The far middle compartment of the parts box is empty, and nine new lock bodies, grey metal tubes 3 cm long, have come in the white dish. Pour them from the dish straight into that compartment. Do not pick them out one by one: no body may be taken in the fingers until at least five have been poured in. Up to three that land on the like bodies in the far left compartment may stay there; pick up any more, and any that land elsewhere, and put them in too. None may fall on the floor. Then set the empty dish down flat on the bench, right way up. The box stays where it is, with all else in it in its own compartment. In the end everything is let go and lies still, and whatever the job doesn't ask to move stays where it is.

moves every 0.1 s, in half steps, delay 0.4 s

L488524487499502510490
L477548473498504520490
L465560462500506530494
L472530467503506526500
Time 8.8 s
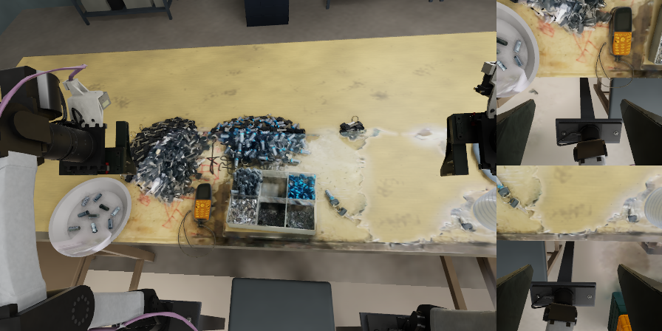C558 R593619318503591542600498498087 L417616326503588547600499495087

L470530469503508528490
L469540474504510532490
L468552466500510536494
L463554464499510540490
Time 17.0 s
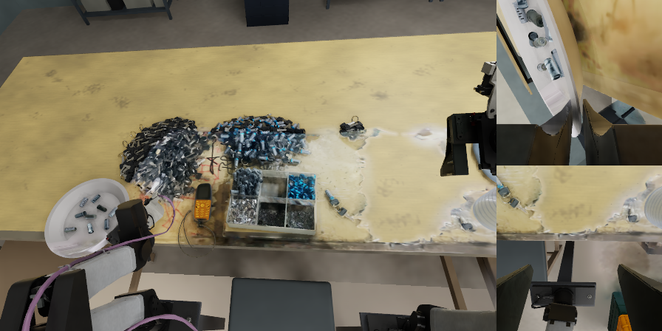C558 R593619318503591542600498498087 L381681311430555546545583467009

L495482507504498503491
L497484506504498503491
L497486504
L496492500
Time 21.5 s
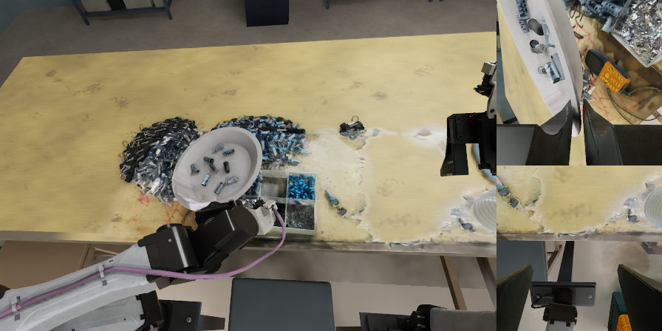C558 R593619318503591542600498498087 L469646315510560579525575439009

L565506470491518491491
L565510468491520491491
L568510464489522491491
L575512457487528491491
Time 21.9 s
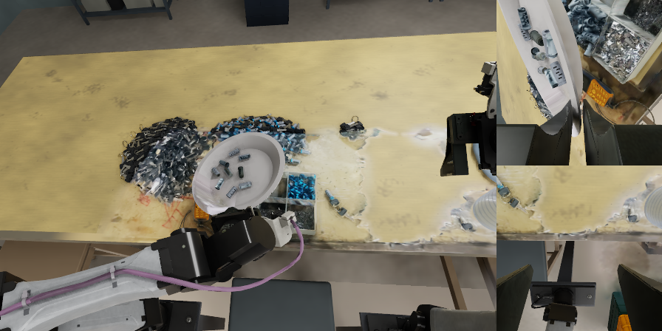C558 R593619318503591542600498498087 L482646309523562575522572434009

L575514457487530491491
L553516468489522495491
L547518470490522497491
L545520472490522497491
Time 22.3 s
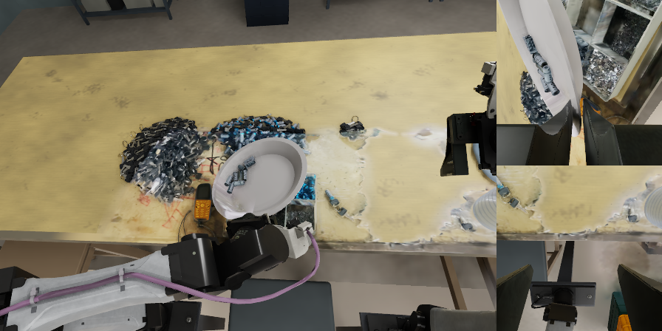C558 R593619318503591542600498498087 L492645305534563570519568429009

L541518475492522497491
L537520473490524499491
L533524476490524499491
L532526478490522501491
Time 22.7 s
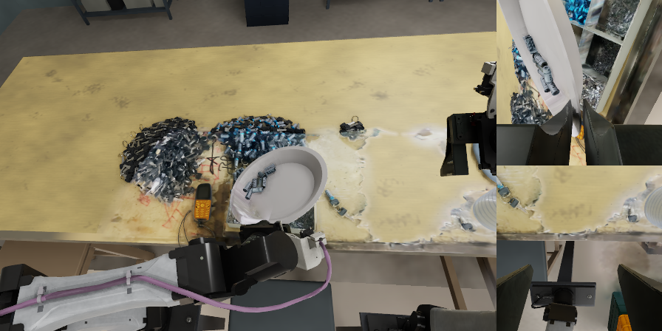C558 R593619318503591542600498498087 L499646302544563564517564425009

L524530479492520503491
L518534482493520505491
L516536486492520503491
L514544484491520505491
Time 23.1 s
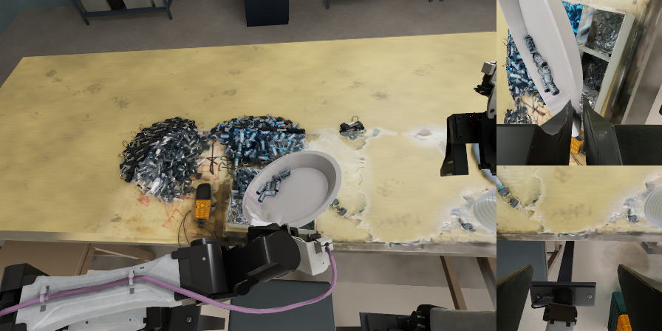C558 R593619318503591542600498498087 L504646299552563558514561422009

L510550485489520505491
L501552488489516509491
L497548490491512511491
L495544491493510511491
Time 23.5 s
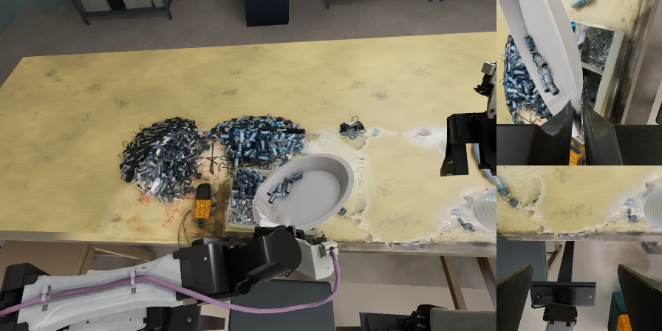C558 R593619318503591542600498498087 L508645298559561553511559420009

L493542491495508511491
L493542493495508511491
L493542493495506511491
L493534495495506509491
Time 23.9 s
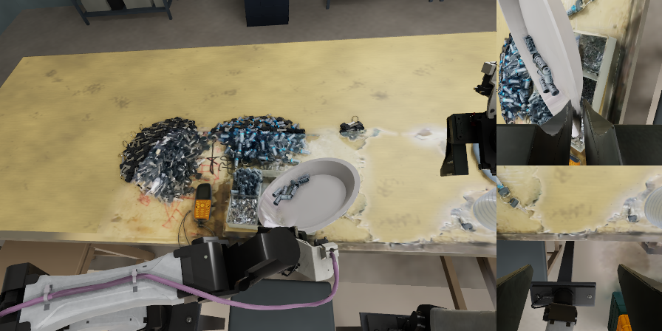C558 R593619318503591542600498498087 L509646297561562549508557418009

L498520496497504504491
L500508498
hold
hold
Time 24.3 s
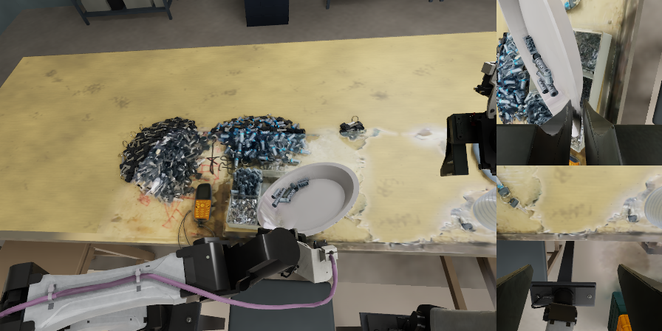C558 R593619318503591542600498498087 L508651297560565547504556417009

hold
hold
L495500505500502496491
L487500510497504492491
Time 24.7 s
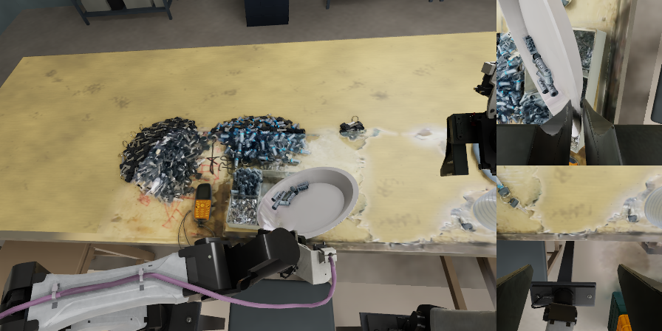C558 R593619318503591542600498498087 L508652296560566545503555417009

L477504513496510486491
L473500511500516480491
L475494509501522476491
L477496507501526478491
L482494502500528480491
L488490497500526480491
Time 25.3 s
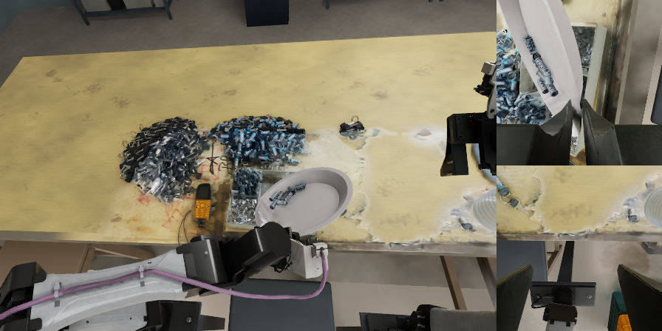C558 R593619318503591542600498498087 L505655300564564544504554416009

L497480492498522480491
L503474490494518483491
L505472489492514485491
L505470489492512485491
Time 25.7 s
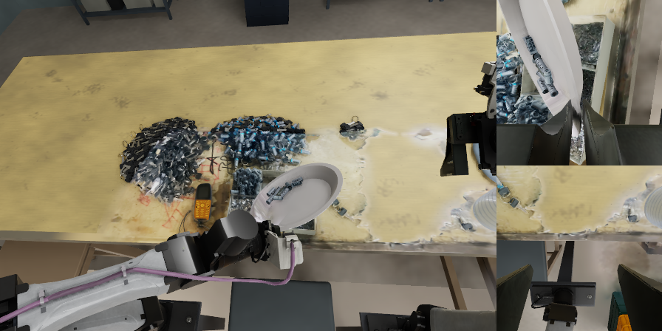C558 R593619318503591542600498498087 L500657304571558540504554416009

L505468491492510485491
L503466492492508485491
L503466492490508485491
L503464492490508483491
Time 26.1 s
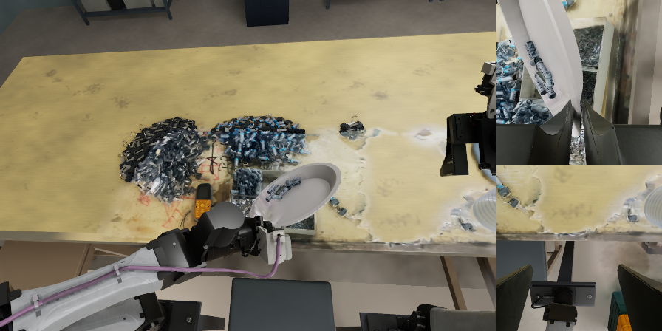C558 R593619318503591542600498498087 L498657305576554535503551414009

L503462494490506483491
L503462494488506483491
L503462494488506483491
L503460494488506483491
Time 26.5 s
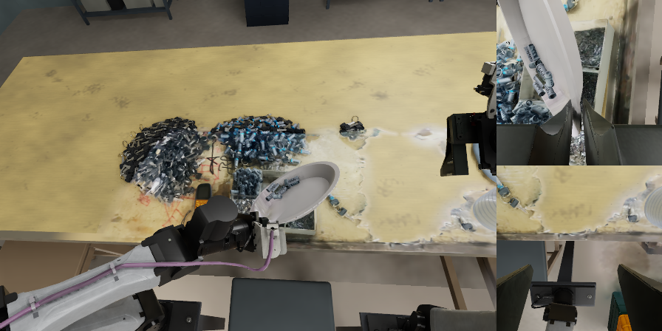C558 R593619318503591542600498498087 L497655306579553532504548412009

L503460496488504483491
L503460496488504483491
L504460498486504484491
L504458498486504484491
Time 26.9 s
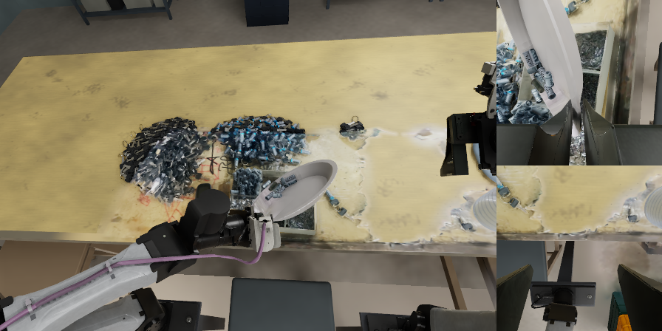C558 R593619318503591542600498498087 L496654307581550530506544410009

L504458498486504484491
L504458498486504484491
L504460498486504484491
L504460498486504484491
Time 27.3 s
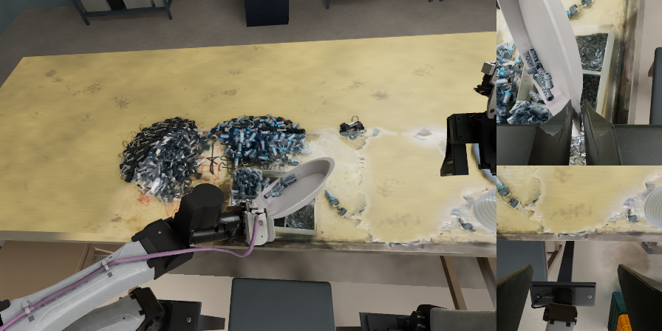C558 R593619318503591542600498498087 L495653308583548528508540409009

L504460498486504484491
L504460498486504484491
L504460500486504484491
L504460500486504484491
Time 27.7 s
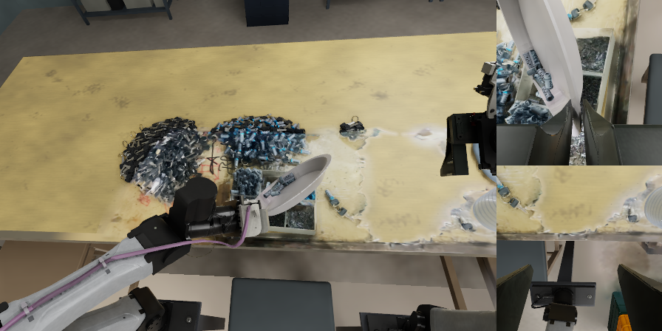C558 R593619318503591542600498498087 L494651310585546526510535407009

L506464497488506487491
L509466495493506489491
L511468493495506491491
L511472493495506493491
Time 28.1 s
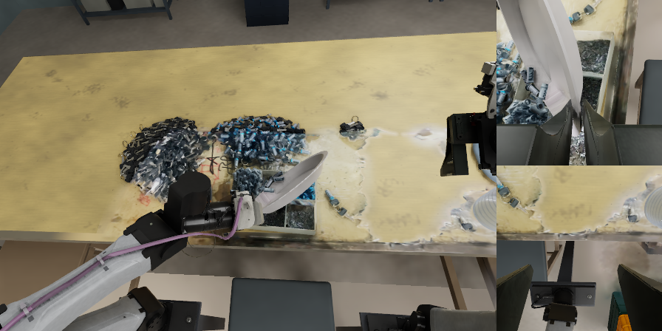C558 R593619318503591542600498498087 L493650311587543524511531405009

L511472491495506493491
L511472493495506493492
L511476493495504493492
L507486493495504495492
